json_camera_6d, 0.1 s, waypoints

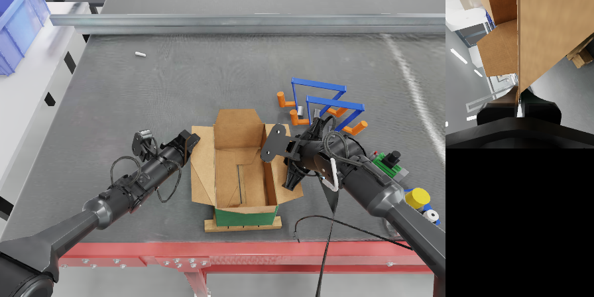R 163 9 683, -12 -4 99, -43 90 -1, 0. L -73 -22 728, 54 -52 66, -38 56 74, 3. Camera 746, -1 -57 -82
{"right": {"position": [0.163, 0.009, 0.683], "rotation": [0.894, 0.430, 0.126, -0.432, 0.902, -0.015], "gripper": 0.000}, "left": {"position": [-0.073, -0.022, 0.728], "rotation": [0.756, 0.646, -0.101, -0.375, 0.556, 0.742], "gripper": 0.003}}

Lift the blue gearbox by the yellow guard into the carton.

{"right": {"position": [0.178, 0.007, 0.672], "rotation": [0.898, 0.426, 0.111, -0.428, 0.904, -0.013], "gripper": 0.041}, "left": {"position": [-0.073, -0.025, 0.727], "rotation": [0.756, 0.647, -0.100, -0.372, 0.550, 0.748], "gripper": 0.000}}
